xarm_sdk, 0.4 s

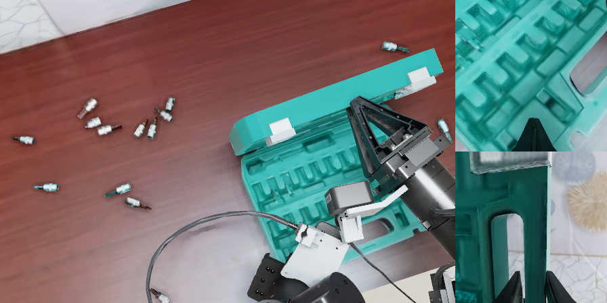R 289 -199 214, 94 34 -2, 2 1 100, 19. L 164 -113 41, 48 -44 -76, -68 -74 0, 0. Camera 142 -6 769, 26 -7 -96, -29 -96 -1
right.set_servo_cartesian([289.5, -199.3, 214.0, 91.3, 0.0, 109.7])
right.set_gripper_position(162)
left.set_servo_cartesian([163.8, -113.3, 40.7, 179.8, -40.3, -42.4])
left.set_gripper_position(0)

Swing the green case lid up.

right.set_servo_cartesian([286.6, -199.9, 215.0, 90.2, 0.0, 109.6])
right.set_gripper_position(154)
left.set_servo_cartesian([158.6, -107.2, 29.1, 180.3, -37.5, -43.3])
